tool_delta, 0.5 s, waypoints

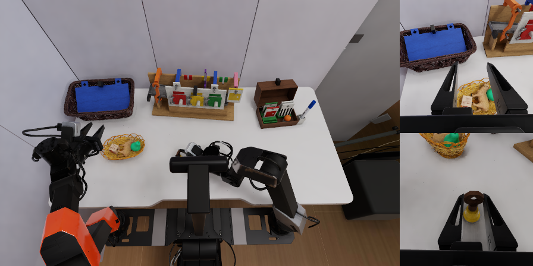R -83 801 362, -85 30 44, 46 0 89, 25. L -356 626 386, 15 26 95, 99 -1 -15, 39. Camera 855, 0 87 50, 100 0 0

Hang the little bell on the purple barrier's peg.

R600578466442507515475 L500500500500500500499
